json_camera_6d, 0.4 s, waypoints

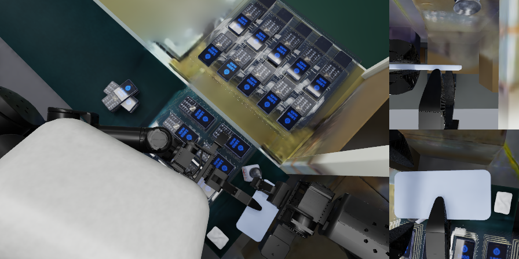R 218 189 691, 0 17 98, -84 -54 10, 92. L 178 221 683, 83 54 -10, 0 -17 -99, 8. Camera 891, 0 -17 -99
{"right": {"position": [0.218, 0.189, 0.691], "rotation": [-0.549, 0.824, -0.142, -0.836, -0.540, 0.099], "gripper": 0.092}, "left": {"position": [0.178, 0.221, 0.683], "rotation": [0.552, -0.822, 0.140, -0.004, -0.170, -0.985], "gripper": 0.008}}

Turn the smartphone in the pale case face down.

{"right": {"position": [0.218, 0.190, 0.692], "rotation": [-0.553, 0.821, -0.141, -0.833, -0.544, 0.099], "gripper": 0.046}, "left": {"position": [0.178, 0.221, 0.683], "rotation": [0.552, -0.822, 0.139, -0.004, -0.169, -0.986], "gripper": 0.000}}
